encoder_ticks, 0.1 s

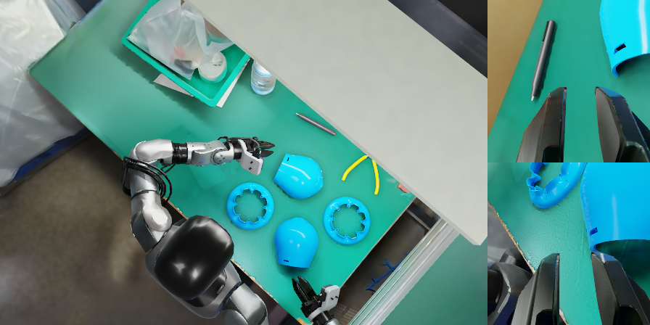R joints 29 -62 -18 2 54 22 83, 107 -242 90, 30 84 -45, 48 -54 -69, 18. L joints -60 60 -70 -4 -24 7 -1, 357 46 86, 65 -62 -44, -71 -28 -65, 17. Camera 153 -15 1171, 11 9 -99, 62 -79 0
2380,1346,1844,2067,2664,2293,2987,18,1362,2733,1252,2003,1773,2130,2042,17

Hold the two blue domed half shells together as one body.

done
